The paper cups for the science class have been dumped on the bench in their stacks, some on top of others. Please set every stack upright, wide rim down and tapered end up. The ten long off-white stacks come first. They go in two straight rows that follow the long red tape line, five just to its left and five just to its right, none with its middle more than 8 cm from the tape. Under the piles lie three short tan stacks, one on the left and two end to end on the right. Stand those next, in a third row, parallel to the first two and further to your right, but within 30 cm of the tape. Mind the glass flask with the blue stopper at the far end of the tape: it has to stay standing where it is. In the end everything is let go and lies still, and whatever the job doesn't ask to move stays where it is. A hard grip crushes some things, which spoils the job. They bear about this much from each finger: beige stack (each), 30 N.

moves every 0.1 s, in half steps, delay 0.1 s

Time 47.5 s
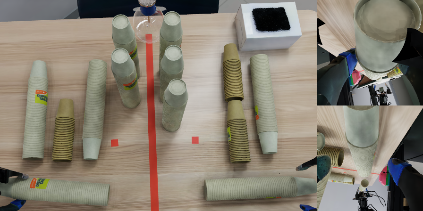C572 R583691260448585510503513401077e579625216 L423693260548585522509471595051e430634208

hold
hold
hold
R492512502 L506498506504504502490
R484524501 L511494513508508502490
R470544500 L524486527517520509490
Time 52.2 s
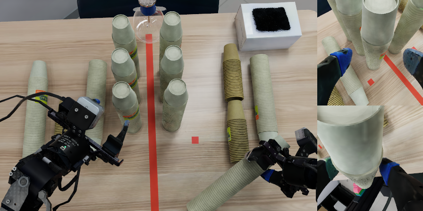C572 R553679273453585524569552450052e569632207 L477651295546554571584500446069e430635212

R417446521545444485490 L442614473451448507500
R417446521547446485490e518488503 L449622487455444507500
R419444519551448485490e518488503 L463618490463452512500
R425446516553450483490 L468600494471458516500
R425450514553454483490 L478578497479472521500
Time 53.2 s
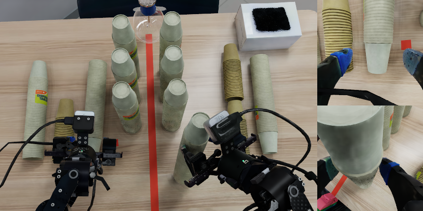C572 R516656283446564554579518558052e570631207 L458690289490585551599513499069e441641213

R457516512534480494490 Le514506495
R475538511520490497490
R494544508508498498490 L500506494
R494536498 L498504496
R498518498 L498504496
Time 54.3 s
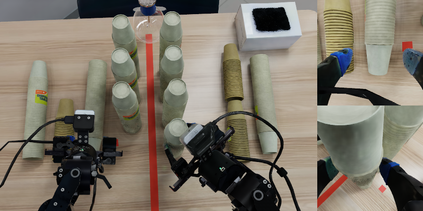C572 R508660286441552562572499569052e568633207 L458690289488585551599513500069e443641213

hold
R500502500498500498527 L502514506
R500502500498500498527 L501526514
R500498502500500500519 L500542528500502500500
R500496502 L502548540
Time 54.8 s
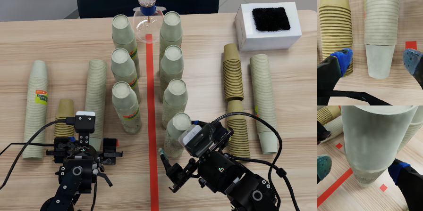C572 R508661285441553561572500570076e568633207 L457694290488586550599514500069e444642214

R513490491 L500540534
R523482479 L502524528
R549468459502498496493 L505508518504502498471
R565458446504496494493 L503498512504502498471
R574478470518482475500 L502496508502500498484
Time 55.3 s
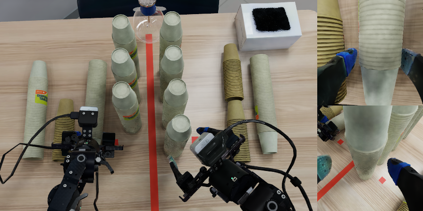C572 R515657280441553561572499570073e573627203 L457702295488586550599514499054e447643219

R574504496529468458500 L502496508502500500489
R573526526533466448500 L502496508502500500489
R564538538531466446500 L502496506502500500489
R556540543531464446500 L502484506
R553538547531462446500 L502474508
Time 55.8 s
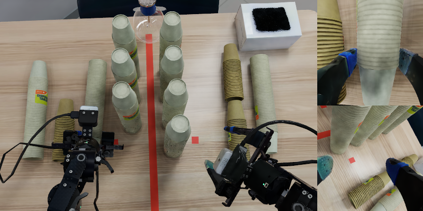C572 R531661282446559560542458580071e584615204 L457702295489586550599513499051e447643219

R553540545527462446500 L500460498502498496490
R555538545527462446500 L499452488504494492490
R556536543525458445500 L495468480502494494490
R558536543525458447500 L496490474500496496490
R562532544523456447500 L497500482
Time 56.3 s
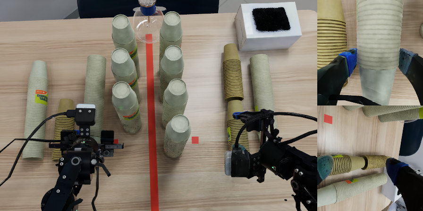C572 R543671292455569557485431571071e587614216 L459694293492586551600508501051e445642217

R564532540519456447500 L496500492
R566528540517456447500 L496498500
R564528536515454449500 L496496502
R562528534511452449500 L496496502
R562530532507452448500
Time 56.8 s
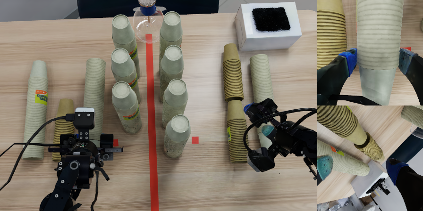C572 R559679300467579552429443541071e586614226 L459694292493586551600508502051e445642215

R556532529501454452500
R555534525497454454500
R543530521494460460500
R537524516494468466500
R523514513495478476500
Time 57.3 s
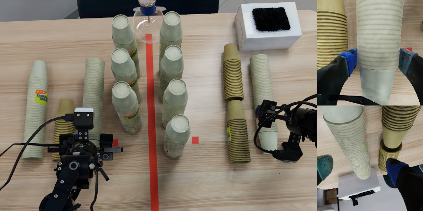C572 R571688305482590540403477507071e584613238 L458694292492586551600508502051e444642215

R515506511499486484500
R506500506500492494500
R502498504
R500496504
R498498504
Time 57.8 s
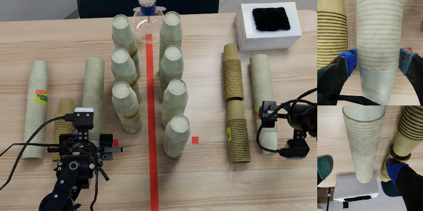C572 R575690306487592537401487499071e582610243 L458694292492586551600508502051e444642215

R498498504
R498498504
hold
hold
hold
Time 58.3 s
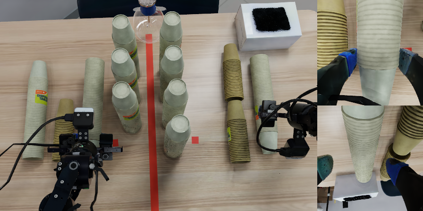C572 R574690307487592537401487499071e582611244 L458694292492586551600508502051e444642214

R496512504 L503502486
R494524508500502500500 L504502472500500496490
R489546515 L510506434498500492490
R491560521500504500500 L510510404497500490490
R495552516 L512528401494500492490
R501534510 L507544412492500494490
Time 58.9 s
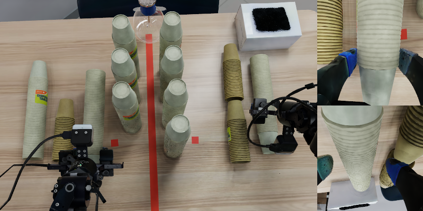C572 R571698311486592538401486499071e575616249 L460694281497585553600502502051e443640205

R508516504498502498469 L505544450494500496490
R508506500498502498469 L499540478
R502502498500500498482 L500524494
R502502498500500498489 L504510498
R500502498500500500489 L506502502
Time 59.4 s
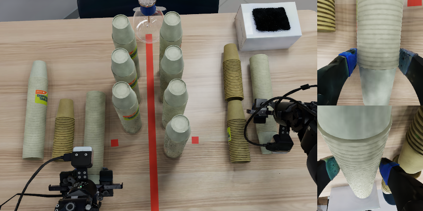C572 R572702312488592537401487500051e571619251 L460702272497587550600501503051e443639198

R502502498500500500489 L504500502
R502490498 L504500502
R502476500 L504502502
R498458498502502504490
R496444498504508508490
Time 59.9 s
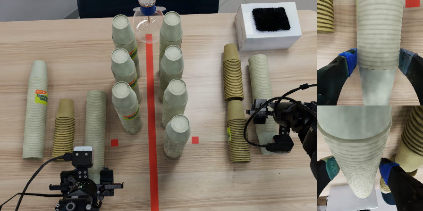C572 R571700311487592537401487500051e573617250 L460702272498586550600501503051e443639198

R490454499505508510490
R486468501505506510490
R492484502504504506490
R500492502
R504496502
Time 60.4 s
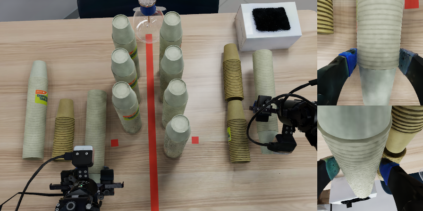C572 R569692310484591539402481504051e579613246 L460702272498586550600501503051e443639198

R504496504
R504496504
R504496504
R502496502
hold
hold
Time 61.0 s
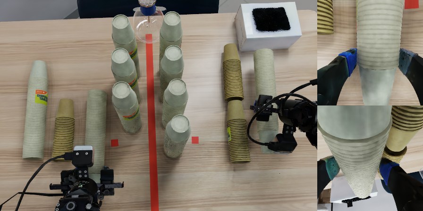C572 R570692310484590540402481504051e580612246 L460702272498586550600501503051e443639198

hold
hold
R494496496500502508490 L500500500500500500527
R488492491499504514490 L500500500500500500527
R475480477500508528490 L500500500500500500519
R460468466502512542490 L500498498
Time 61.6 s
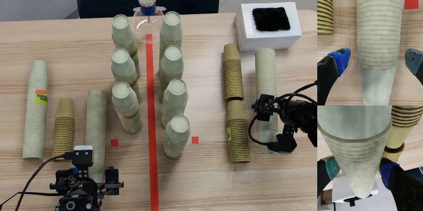C572 R568690310479589541404473508051e581612244 L460702272498586550600501503075e443639198

R437458450501516554490 L501486490
R419452441502518562490 L499474482
R402450428498522566490 L500452466498504504490
R400452422494526564490 L495434454498508506490
R400454422488530561490 L496438462501530518494
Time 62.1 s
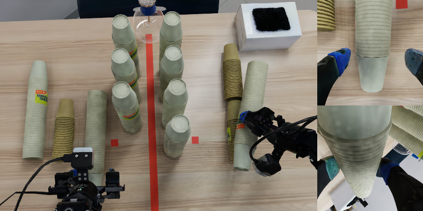C572 R551679297447569550433430524051e588607232 L462694270500586551600500501071e441637196

R404456422482532561490 L492454471504550532500
R416460429477534557490 L493470484506560538500
R424462433473534554490 L492478494506560538500
R435466440467534550490 L492484500506558538500e463480516
R441470442463536550490 L491482510510558541500e467482518
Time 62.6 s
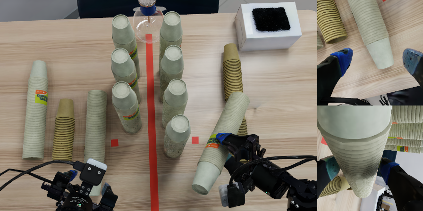C572 R531668281435548559486416552051e591603225 L462685265500584555588526460068e430630195

R451474451461536548490e499506478 L491484510512558541500
R455478453459536546490e499510478 L491486510510558539500
R460478466459536546490 L491488512510558539500
R456478467459534548490 L493488516512558541500
R455480473459532550490 L493490514512558541500
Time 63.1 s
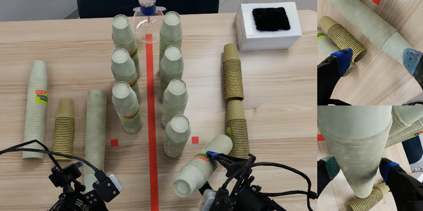C572 R522664270440546565537445575051e591604221 L461682267503580560544553428068e422625200

R453478475459532552490 L491492514512558539500
R453484485465528552490 L491494514512558539500
R448490491469524554490 L489498513512558541500
R462512502482516539490 L489502511510558539500
R476532507495508524490 L489504511508558539500
